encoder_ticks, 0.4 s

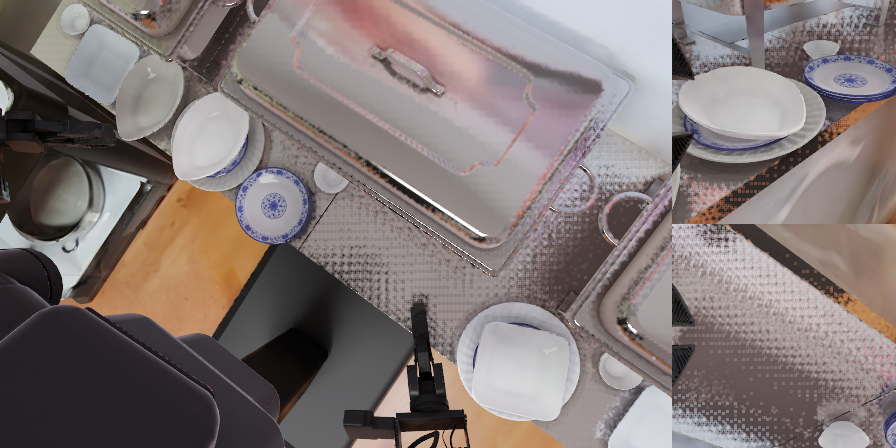R joints 45 -101 36 -152 45 42 -8, 208 -176 82, 54 49 -69, 52 45 73, 13. L joints 76 53 61 -89 -85 -68 47, 143 478 130, 53 -65 -54, -37 40 -84, 37. Camera 299 -114 862, -6 18 -98, 57 -80 -18
2562,896,2454,316,2555,2526,1958,13,2916,2646,2738,1037,1086,1272,2584,37

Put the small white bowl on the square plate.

2362,1436,2427,394,2869,2199,2538,14,2916,2646,2738,1037,1086,1272,2584,38
